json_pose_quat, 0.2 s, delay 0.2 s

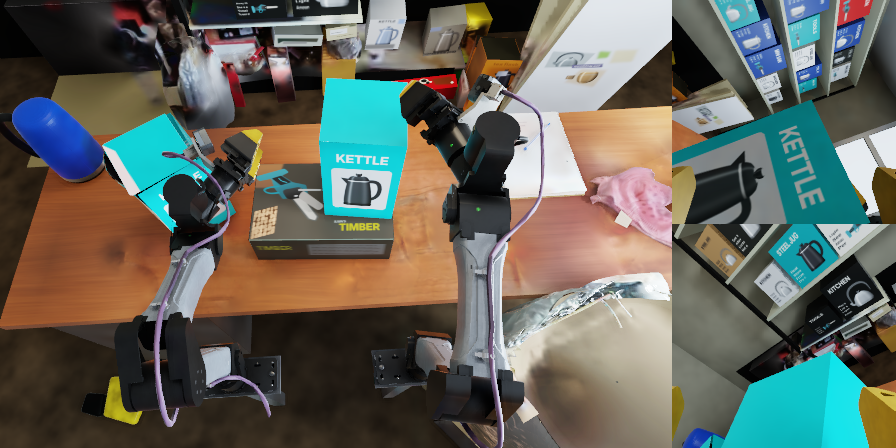R 372 -202 456, 96 27 -3, 17 -69 -70, 89. L 388 112 336, 76 -63 14, -30 -17 94, 88. Camera -118 -27 966, 46 -1 -89, -5 -100 -1
{"right": {"position": [0.372, -0.202, 0.456], "rotation": [0.350, -0.696, 0.181, -0.600], "gripper": 0.089}, "left": {"position": [0.388, 0.112, 0.336], "rotation": [0.620, 0.632, 0.180, 0.429], "gripper": 0.088}}

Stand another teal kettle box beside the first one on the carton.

{"right": {"position": [0.361, -0.102, 0.492], "rotation": [0.151, -0.696, -0.119, -0.692], "gripper": 0.088}, "left": {"position": [0.379, 0.191, 0.368], "rotation": [0.569, 0.639, 0.243, 0.457], "gripper": 0.089}}
